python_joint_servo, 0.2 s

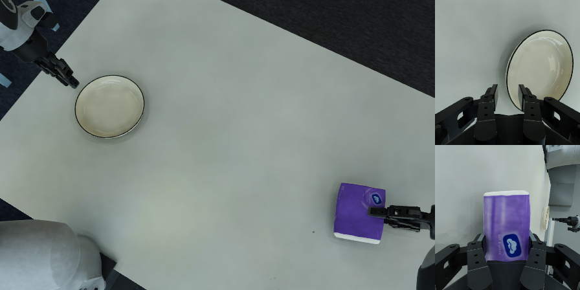R joints -17 39 -12 -109 45 89 63, 448 -307 58, -26 85 -45, -13 43 89, 49. L joints 34 15 9 -132 -27 127 17, 368 509 81, 2 -43 -90, 2 -90 43, 30. Camera 145 -58 924, 29 17 -94, 50 -87 0
right.servo_j([-0.294, 0.689, -0.202, -1.908, 0.785, 1.562, 1.100])
right.gripper.move(0.049)
left.servo_j([0.590, 0.263, 0.158, -2.306, -0.470, 2.209, 0.289])
left.gripper.move(0.030)

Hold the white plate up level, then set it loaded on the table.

right.gripper.move(0.009)
left.servo_j([0.601, 0.281, 0.162, -2.258, -0.469, 2.153, 0.279])
